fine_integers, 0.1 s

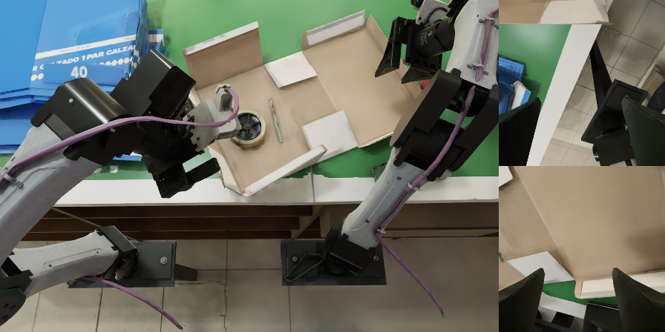R 394 -368 123, 30 30 -91, -3 -94 -33, 69. L 151 77 215, 14 -34 -93, -92 -39 1, 83. Camera -50 -43 796, 32 0 -95, -1 -100 0
39365,-36756,12298,-27851,1176,-4169,6923,15112,7736,21505,24113,-15985,4563,8345

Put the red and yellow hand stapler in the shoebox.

40528,-42190,11787,-29415,953,-4753,7018,15107,7764,21505,24116,-16004,4556,8428
